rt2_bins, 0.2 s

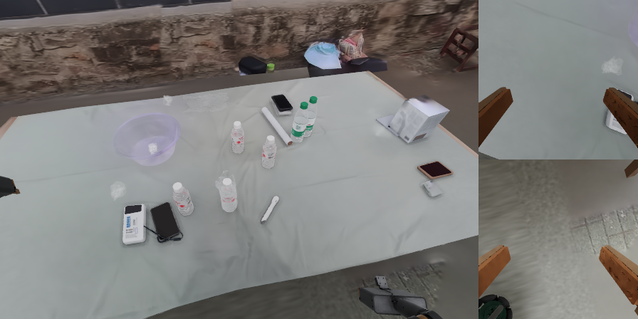R 449 -430 -43, 41 -2 -91, -3 -100 1, 72. L 581 684 310, 44 27 -86, 52 -85 0, 72. Base. Head 0 48. Camera 271 -1 841, 65 4 -76, 3 -100 -2

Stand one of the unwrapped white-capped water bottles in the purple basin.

0 128 128 128 128 128 128 0 128 128 128 128 128 128 0 136 127 124 128 128
